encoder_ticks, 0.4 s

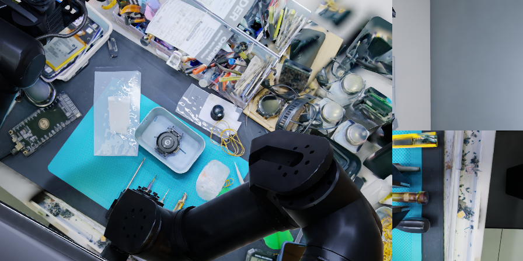R joints -78 -5 143 -124 15 40 37, 149 12 21, -1 14 -99, 0 99 14, 24. L joints 0 10 0 -117 10 43 -6, 558 228 230, 94 -15 -30, -15 -99 2, 107. Camera 214 -90 1010, 14 8 -99, 49 -87 0
1159,1996,3674,641,2218,2504,2466,24,2053,2157,2053,719,2160,2533,1985,107

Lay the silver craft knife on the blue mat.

1152,1991,3668,626,2219,2506,2474,24,2053,2157,2053,719,2160,2533,1985,107
